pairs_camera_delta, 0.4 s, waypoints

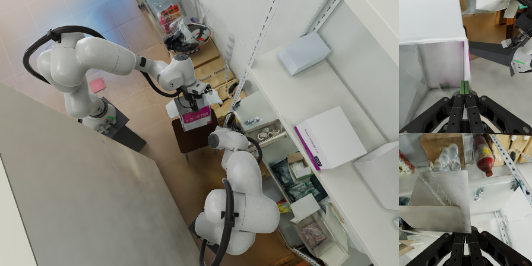R 255 4 1288, 56 -9 82, -39 -91 17, 5. L -24 -113 1237, 17 65 74, 28 68 -67, 4. Camera 2141, -1 -23 -97

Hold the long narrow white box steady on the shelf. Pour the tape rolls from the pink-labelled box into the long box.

R: position x=+55 y=-31 z=+22 rotation rx=-0.5 ry=-1.1 rz=-0.3 grip=-5 | L: position x=+8 y=+46 z=+37 rotation rx=+10.0 ry=-4.1 rz=-1.1 grip=-3
